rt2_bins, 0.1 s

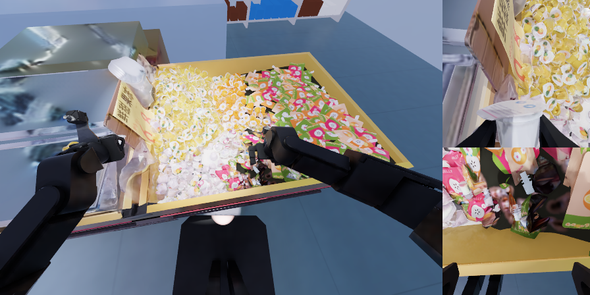R 446 -148 230, -8 6 -100, 2 -100 -6, 98. L 450 353 373, 76 16 -63, 24 -97 4, 36. Base. Camera 216 25 747, 50 0 -87, 1 -100 1

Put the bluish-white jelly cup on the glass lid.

0 128 128 128 128 128 128 0 126 149 128 127 131 131 173 128 128 128
